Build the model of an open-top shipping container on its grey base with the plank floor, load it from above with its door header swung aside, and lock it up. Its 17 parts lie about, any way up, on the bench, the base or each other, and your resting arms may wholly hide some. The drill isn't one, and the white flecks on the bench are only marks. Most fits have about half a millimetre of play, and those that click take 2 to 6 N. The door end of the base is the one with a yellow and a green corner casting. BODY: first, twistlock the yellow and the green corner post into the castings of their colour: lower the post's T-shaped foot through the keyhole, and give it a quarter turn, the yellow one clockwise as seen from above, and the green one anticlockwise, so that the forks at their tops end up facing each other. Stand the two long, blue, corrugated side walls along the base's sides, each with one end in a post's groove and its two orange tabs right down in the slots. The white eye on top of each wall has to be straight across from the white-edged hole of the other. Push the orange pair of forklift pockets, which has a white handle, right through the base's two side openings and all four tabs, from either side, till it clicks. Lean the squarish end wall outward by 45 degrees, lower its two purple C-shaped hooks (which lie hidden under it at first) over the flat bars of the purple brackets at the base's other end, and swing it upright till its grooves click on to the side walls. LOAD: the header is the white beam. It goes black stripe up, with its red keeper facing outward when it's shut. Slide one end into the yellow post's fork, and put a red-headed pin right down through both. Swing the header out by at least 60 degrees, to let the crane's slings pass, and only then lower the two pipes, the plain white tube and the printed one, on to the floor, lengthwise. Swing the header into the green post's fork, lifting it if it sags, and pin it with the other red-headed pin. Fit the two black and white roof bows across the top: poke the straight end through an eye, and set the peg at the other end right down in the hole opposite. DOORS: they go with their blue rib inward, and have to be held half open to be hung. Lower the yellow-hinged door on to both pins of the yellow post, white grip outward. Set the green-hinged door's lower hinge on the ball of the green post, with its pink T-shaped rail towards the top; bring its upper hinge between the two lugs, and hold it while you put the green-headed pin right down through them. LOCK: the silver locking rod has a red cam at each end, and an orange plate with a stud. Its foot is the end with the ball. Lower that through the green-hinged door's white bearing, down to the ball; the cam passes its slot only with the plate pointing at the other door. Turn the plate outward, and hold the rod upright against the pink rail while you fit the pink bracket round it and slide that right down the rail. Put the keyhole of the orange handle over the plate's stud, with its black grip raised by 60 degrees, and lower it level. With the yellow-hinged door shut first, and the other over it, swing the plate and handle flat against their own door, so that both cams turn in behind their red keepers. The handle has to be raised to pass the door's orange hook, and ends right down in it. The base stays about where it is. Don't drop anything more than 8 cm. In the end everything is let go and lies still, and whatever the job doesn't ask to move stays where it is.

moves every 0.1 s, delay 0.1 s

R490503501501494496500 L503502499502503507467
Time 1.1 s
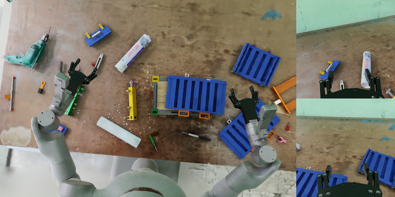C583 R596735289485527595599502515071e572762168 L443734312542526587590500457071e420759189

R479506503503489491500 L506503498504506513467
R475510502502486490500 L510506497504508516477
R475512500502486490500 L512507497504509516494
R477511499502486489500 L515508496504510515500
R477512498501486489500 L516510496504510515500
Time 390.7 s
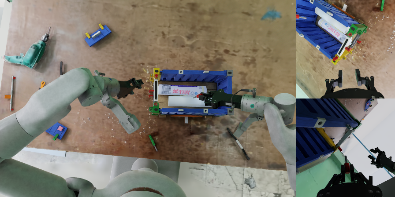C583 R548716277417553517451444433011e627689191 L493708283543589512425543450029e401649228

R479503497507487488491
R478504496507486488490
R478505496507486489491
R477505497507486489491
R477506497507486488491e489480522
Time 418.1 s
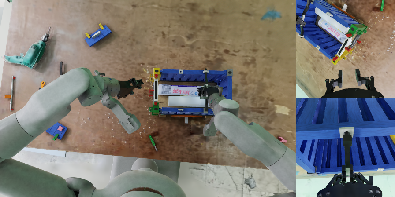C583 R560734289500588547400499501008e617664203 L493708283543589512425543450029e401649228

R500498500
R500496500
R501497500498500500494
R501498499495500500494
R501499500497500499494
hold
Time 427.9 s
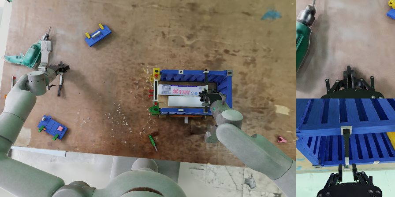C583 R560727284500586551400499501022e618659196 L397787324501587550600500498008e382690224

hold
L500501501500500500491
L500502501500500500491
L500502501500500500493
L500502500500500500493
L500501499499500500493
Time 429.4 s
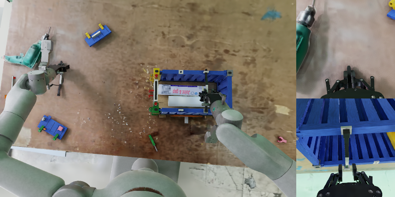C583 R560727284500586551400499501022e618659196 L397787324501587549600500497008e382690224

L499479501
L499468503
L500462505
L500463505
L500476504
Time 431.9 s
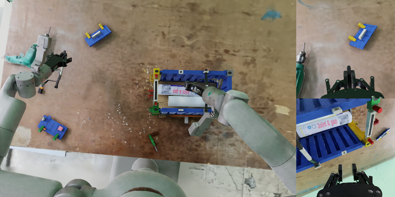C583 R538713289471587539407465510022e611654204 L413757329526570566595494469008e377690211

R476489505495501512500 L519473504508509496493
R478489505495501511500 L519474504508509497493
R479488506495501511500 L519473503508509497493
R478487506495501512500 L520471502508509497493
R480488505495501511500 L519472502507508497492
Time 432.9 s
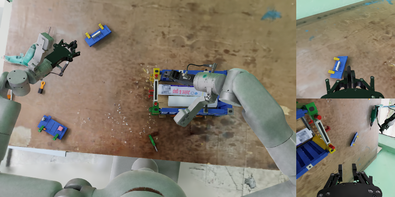C583 R517700293438575525429434523022e607657214 L433729331555546569579498439008e377689209

R484491506494501511500 L520472497508509498492
R484490506495501511500 L521472496508509498493
R483489506494500511500 L522472494508510499493
R485490505494500511500 L521472495508510499493
R486491506494501511500 L521473494509510499493
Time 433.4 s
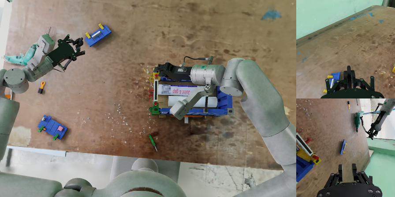C583 R509695296425563518443424532022e605661219 L443714329568534565567505426008e377689210

R485490506493501511500 L521472493509510499492
R486490505494501510500 L519475493508509499493
R487491505494500511500 L520475491509509499492
R488490506493500512500e497515512 L521475490509510499493
R489492506493501510500 L520477490508509500493
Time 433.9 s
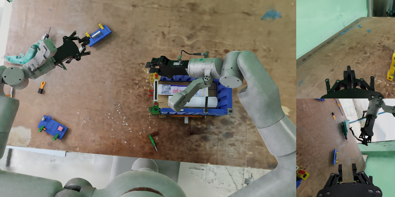C583 R502689298414549512459419542022e603664223 L453701325579523557554517418008e378687212

R489492506493501511500 L520477490508509500492
R489490506493500512500 L522475487510510500492
R492492505494500510500 L519480489508509500492
R492492505493500510500 L519481488508509500493
R491489506492499513500 L521478486510510499492
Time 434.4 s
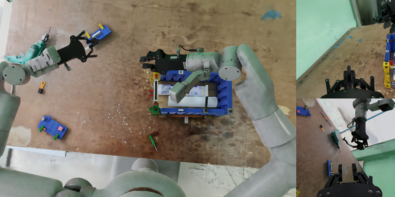C583 R497684300406533508475418552022e601670228 L463690319587515546541529414008e379686215

R493492505494499510500 L518481488509509500493
R494493505494499510500 L518483486508509500492
R493489504493499513500 L521480484510510500492
R495493504494500510500e498517507 L518484486508508500493
R497493504494499510500e498518507 L518485485509509500492
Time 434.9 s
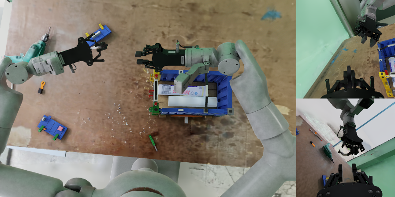C583 R493679303401515504490421561022e599675231 L473680312594508534527543414008e380684218

R497488504493498514500 L521482481511511499492
R498494504494499510500 L517487486508508500492
R499499502497500504500 L516489485508508500492
L520485479511510499493
L516489484508508499493
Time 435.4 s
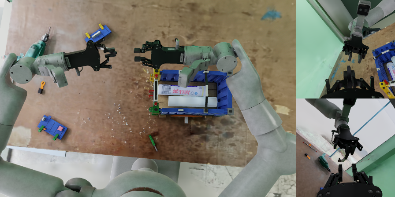C583 R492676304400502501499425567022e598681233 L482671303598501519514559420008e382682221

L515492485507508499493
L515492484508508499492
L515491484507508499493
L509496490504505500493
L507497492503504500493
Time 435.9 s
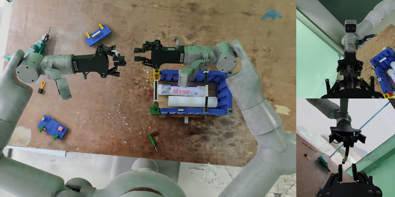C583 R492675304400502501499425567022e598681233 L488666296600498506506568427008e384680225

L507497491504504499493
L507497491504504499493
L506499493503503500493
L505499495502502500493
L505500495502502500492
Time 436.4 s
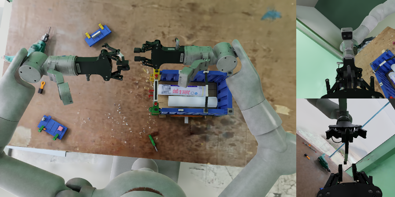C583 R492675304400502501500426567022e598681233 L491665292600497501503572431008e384679226

L505499495502503500493
L505499495502503499492
L504499496
L502500498
hold
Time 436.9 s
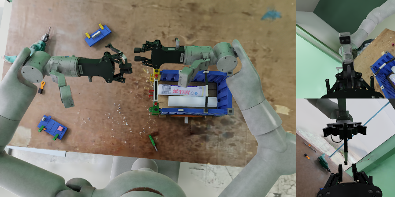C583 R492675304400502501500425567022e597681234 L493664290600496497502574433008e385679227

hold
hold
R489501500500500499500
R481502500500501498500
R477503498
R486502498
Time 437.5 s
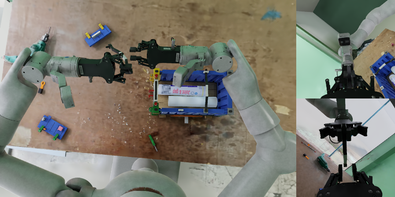C583 R487675304400503503500426567022e596680234 L493664290600496497502574433008e385679227

R489502498
R489502500
R490502499
R492502500
R493502500
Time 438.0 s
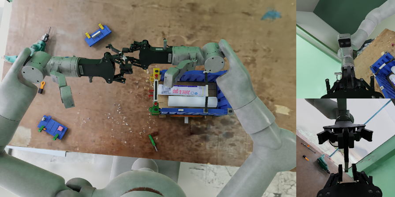C583 R483676304400503502500426567022e593679236 L493664290600496497502574433008e385679227

R492502500
R492502500
R493502500
R493502500
R495502500
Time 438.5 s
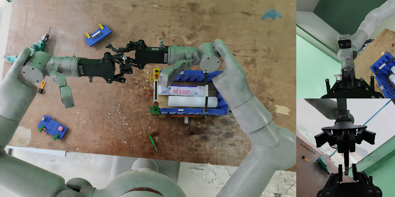C583 R480676304400503502500426567022e592679237 L493664290600496497502574433008e385679227

R497502500
hold
hold
hold
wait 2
R500500500500500499486
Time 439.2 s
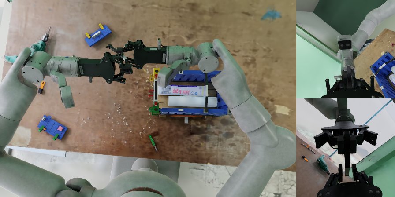C583 R479676304400503502499426567022e591679237 L493664290600496497502574433008e385679227

R500500500500500499486
R500500500500500500491
hold
hold
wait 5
R500500500500500500493
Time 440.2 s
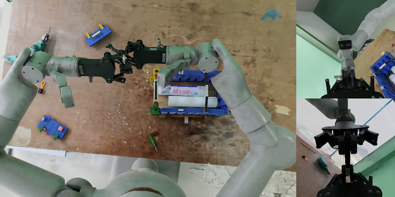C583 R479676304400504502499426567008e591679237 L493664290600496498502574433008e385679227

R500500500500500500493
R500500500500500500493 L500501500500500500515
L500501500500500500515
L500500500500500500512
hold
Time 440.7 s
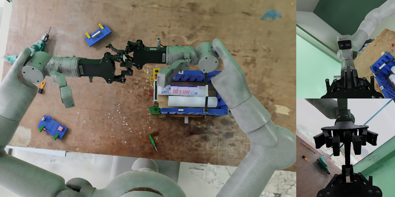C583 R479676304400504502499426567008e591679237 L493664290600496497502574433021e385679227

hold
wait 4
L496500500
L492500500
L484500501
L481500502
